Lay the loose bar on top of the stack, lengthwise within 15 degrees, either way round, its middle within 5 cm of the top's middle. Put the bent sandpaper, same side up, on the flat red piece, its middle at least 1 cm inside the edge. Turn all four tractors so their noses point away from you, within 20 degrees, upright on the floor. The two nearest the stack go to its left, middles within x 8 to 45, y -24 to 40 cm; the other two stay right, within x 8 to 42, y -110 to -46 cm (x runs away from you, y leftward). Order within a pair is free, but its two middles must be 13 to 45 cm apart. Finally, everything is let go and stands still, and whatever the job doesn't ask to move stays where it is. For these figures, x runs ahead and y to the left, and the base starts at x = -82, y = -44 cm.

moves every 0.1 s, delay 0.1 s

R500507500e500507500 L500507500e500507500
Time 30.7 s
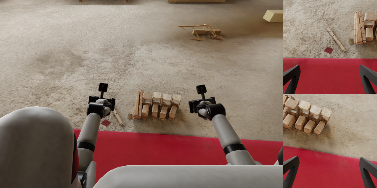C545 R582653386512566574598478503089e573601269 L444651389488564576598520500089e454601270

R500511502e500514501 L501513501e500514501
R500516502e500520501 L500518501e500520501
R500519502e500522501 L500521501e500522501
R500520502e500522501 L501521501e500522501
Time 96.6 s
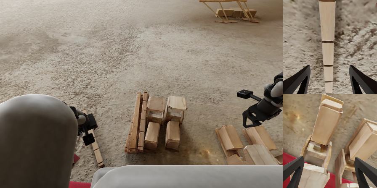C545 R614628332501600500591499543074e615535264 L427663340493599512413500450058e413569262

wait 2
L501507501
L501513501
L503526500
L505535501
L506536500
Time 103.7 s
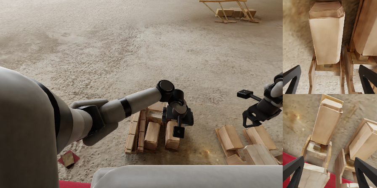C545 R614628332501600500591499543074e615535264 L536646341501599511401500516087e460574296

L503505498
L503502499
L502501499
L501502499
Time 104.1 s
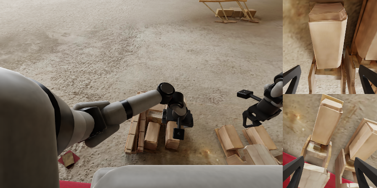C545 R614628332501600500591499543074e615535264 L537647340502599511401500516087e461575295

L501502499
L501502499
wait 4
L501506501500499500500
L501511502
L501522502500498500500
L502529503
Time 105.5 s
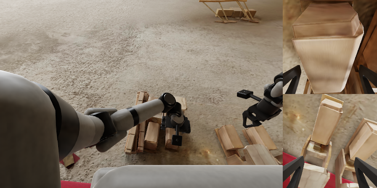C545 R614628332501600500591499543074e615535264 L537664341501599511401499515087e468579294

L502506502500499499460
L502501501500499499460
L501500501500499500465
L500500501499499500480
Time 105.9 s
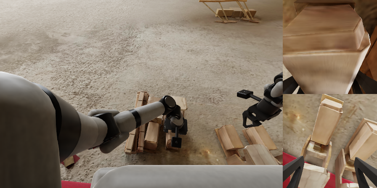C545 R614628332501600500590499543074e615535264 L537666341501599511401499515059e470579294

L500500501499499500480
L501499501500499499479
L501499502
hold
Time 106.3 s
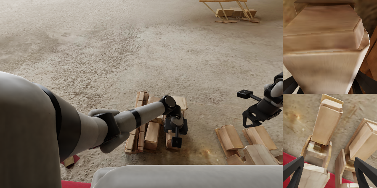C545 R614628332501600500591499543074e615535264 L537666341501599511401500515059e469579294

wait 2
L500494502
L502487502
L505466505
L510445510
L515428518503504499490
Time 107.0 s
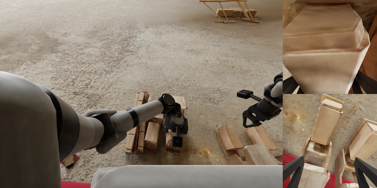C545 R614628332501600500591499543074e615535264 L538657339501600507401500513059e467577295

L515424521503506500490
L512427523502511501490
L513429523501515500490e514447525
L506432524500521499490e518438524
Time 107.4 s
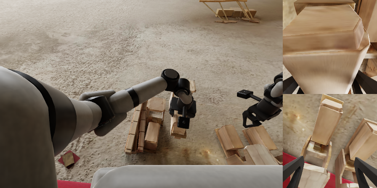C545 R614628332501600500591499543074e615535264 L541633345500600506403499522059e467567301

L496435527500525500490
L476446528499513500490
L463456526497501500490
L452473523497486501490e476464501
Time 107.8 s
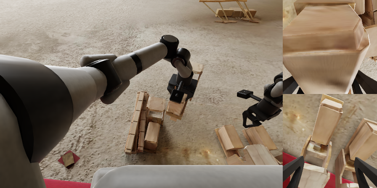C545 R614628332501600500591499543074e615535264 L536611354503600502410502544059e470547307

L443485524498473503490e463469496
L446491519499467502490
L451490517500465502490
L454493514500465503490
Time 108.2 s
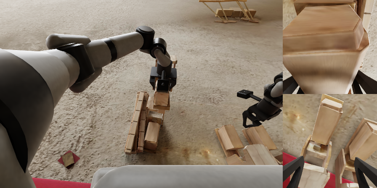C545 R614628332501600500590499543074e615535264 L516607361501600497400502508059e458537306

L455494512500464503490
L456495511501463503490e470480485
L456495510502462503490e474480485
L460494510503461502490
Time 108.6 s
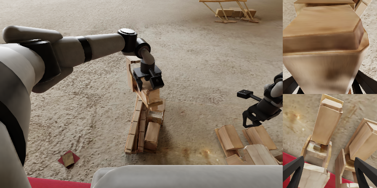C545 R614628332501600500591499543074e615535264 L499608363499600494410497457059e444532300

L462494509503461502490
L464497506503460502490
L465498504503460502490
L467499502503460502490
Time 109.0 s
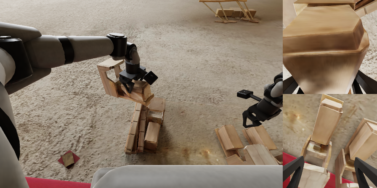C545 R614628332501600500591499543074e615535264 L485609364499600494449495414059e437528295

L468500502504460502490
L469504500504460502490
L470509498503460501490
L471515495501460501490
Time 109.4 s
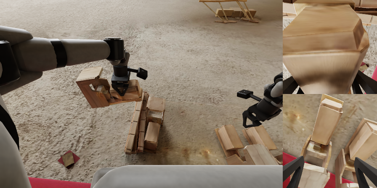C545 R614628332501600500591499543074e615535264 L473612362499600497505497400059e433529293

L472519495501461501490
L473525494500462502490
L474530491499463502490
L479531490498469503490
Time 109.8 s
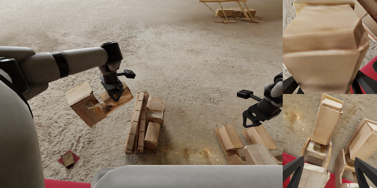C545 R614628332501600500591499543074e615535264 L462620359500600497558497419059e431539293

L485530490498476502490
L492523493498484501490
L494517496499488501490
L493517497499488502490
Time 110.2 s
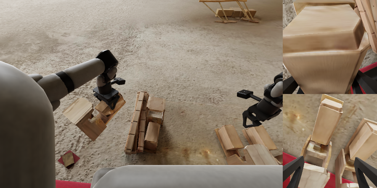C545 R614628332501600500591499543074e615535264 L456631355499600493581497441059e431555292

L491519498500486503490
L489527494498483503490
L488533493498482503490
L490545491498484502490
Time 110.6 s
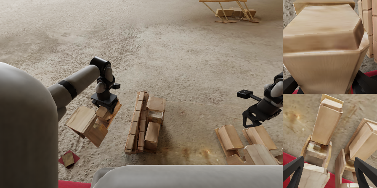C545 R614628332501600500591499543074e615535264 L452640354498600492592499461059e434563291

L493555490498486502490
L499546494499492501490
L500530499500497501490e512498508
L502512507e508490510
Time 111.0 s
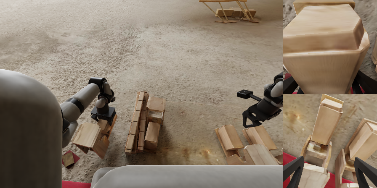C545 R614628332501600500591499543074e615535264 L449661348497599487597500477059e440573291

L501502511
L500499511
L499502508
L499500505
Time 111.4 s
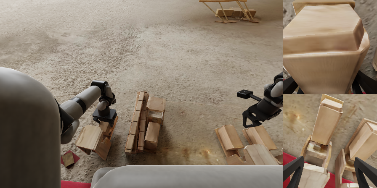C545 R614628332501600500591499543074e615535264 L449663349498599488597499478059e442571292

L499497506
L499496507e502494505
L499496506e502494505
L499494507
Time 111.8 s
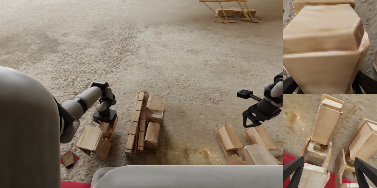C545 R614628332501600500591499543074e615535264 L450664349498599488597499477059e443570293

L498495507
L498496507
L498498504
hold
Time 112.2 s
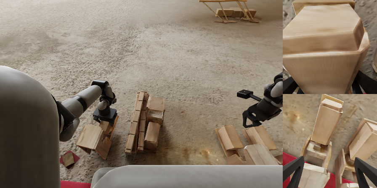C545 R614628332501600500591499543074e615535264 L449663351498599489597500477059e443569293

L500502499
L500502499
hold
hold
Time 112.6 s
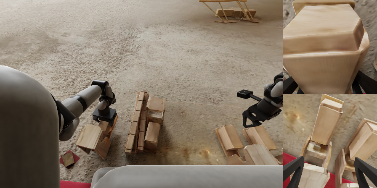C545 R614628332501600500591499543074e615535264 L449663350497599489597500477059e443569294

hold
L501505500
L501510500
L501508500500500500527
L501504499499500500527
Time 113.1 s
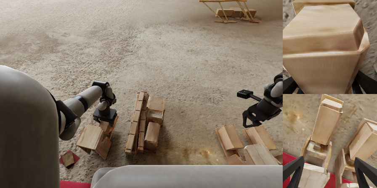C545 R614628332501600500591499543074e615535264 L449665351497599489597501477061e444569294

L501502499499501500522
L501505496
L500507493
L500507493
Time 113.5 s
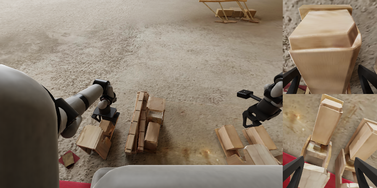C545 R614628332501600500591499543074e615535264 L449663353497599491597501476084e445568295

L501505495
L501500496
L501495497
L499476497
L494461497500501500500
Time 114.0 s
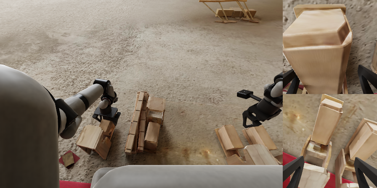C545 R614628332501600500591499543074e615535264 L451660351497599489597500475084e442566294

L495456499502510498493e470471493
L496459499502518497493e471456497
L497467504504523496495
L498472513507526496500
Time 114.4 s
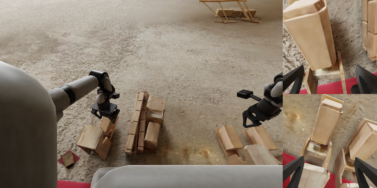C545 R614628332501600500591499543074e615535264 L453647349500599489591495458077e433558292

L505483506506533496500
L509487504507539496500
L513487504506540496500
L514486505506540497500
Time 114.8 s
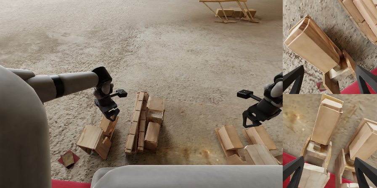C545 R614628332501600500591499543074e615535264 L457642350504600496558495419077e429544290

L520486502505540499500
L524488497503539501500
L528487496502538501500
L531487495502537502500
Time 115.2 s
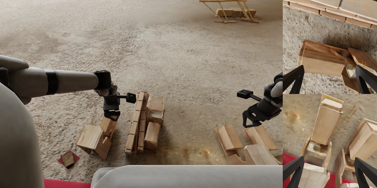C545 R614628332501600500591499543074e615535264 L466637349504600499498499400077e429535289

L537488493501537502500
L539489491500537502500
L537491491500538501500
L536493491500538501500
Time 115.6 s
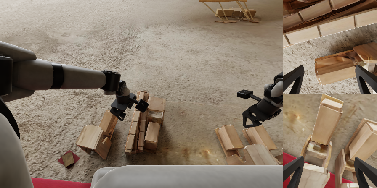C545 R614628332501600500591499543074e615535264 L479634346501600498454499411077e432531291

L535497491501538500500e510503507
L534499491501538500500e511506508
L533503491501537499500
L534508489500538499500
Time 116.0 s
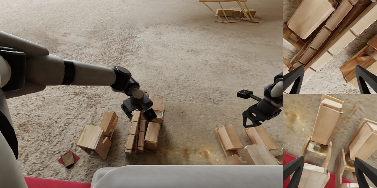C545 R614628332501600500590499543074e615535264 L493632343500600499414499449077e437530294

L533512490501538499500
L534515490501537499500
L529523491500530499500
L524531492499524500500
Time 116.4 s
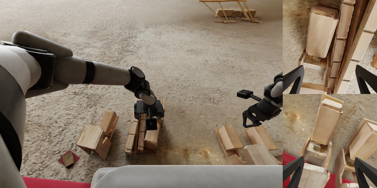C545 R614628332501600500590499543074e615535264 L506637339500600501400500504077e447536300

L514531494499513500500
L509526495499505499500
L503515497
L500507498
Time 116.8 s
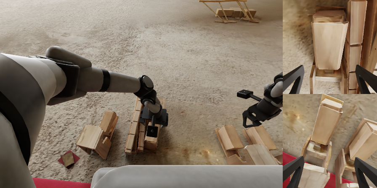C545 R614628332501600500590499543074e615535264 L510646338500600501401500516077e452542302

L501501499
hold
hold
hold
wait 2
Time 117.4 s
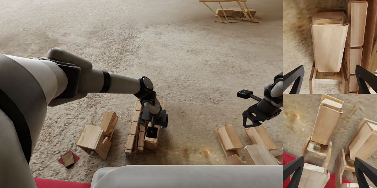C545 R614628332501600500590499543074e615535264 L510647338500600500401500516077e453543302

L502504503
L504506506
L508512509500501499500
L511517511500502499500
L509519506
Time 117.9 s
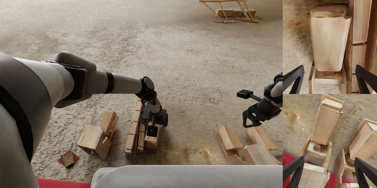C545 R614628332501600500590499543074e615535264 L511651342500600501402499518077e457546303

L507518501
L504515500
L502513500
L502512499
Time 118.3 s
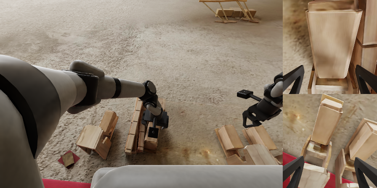C545 R614628332501600500590499543074e615535264 L512657343500600501402499518077e461551303

L502512499
L502512500500500500488
L502512500500500500488
L503511499499500499494
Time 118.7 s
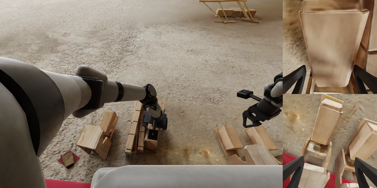C545 R614628332501600500590499543074e615535264 L512662343499600501402499518065e463554303

L504511497
L504508497500500499473
L504504498500500499473
L504502498500500499475
